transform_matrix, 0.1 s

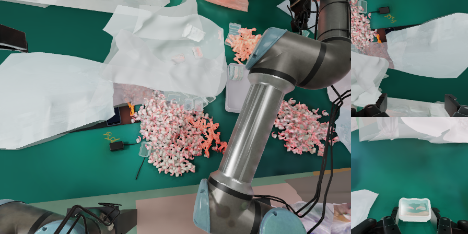R 757 -615 37, -39 -43 -81, -76 66 1, 54. L 373 313 432, 48 1 -88, -1 100 1, 88. Camera 90 11 771, 36 -5 -93, -5 -100 4
right matrix: -0.527 -0.755 -0.389 0.757 -0.621 0.655 -0.430 -0.615 0.580 0.015 -0.815 0.037; gripper: 0.054
left matrix: -0.878 -0.010 0.478 0.373 -0.004 1.000 0.013 0.313 -0.478 0.010 -0.878 0.432; gripper: 0.088

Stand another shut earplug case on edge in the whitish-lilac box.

right matrix: -0.529 -0.816 -0.234 0.720 -0.781 0.576 -0.241 -0.567 0.331 0.055 -0.942 0.091; gripper: 0.013
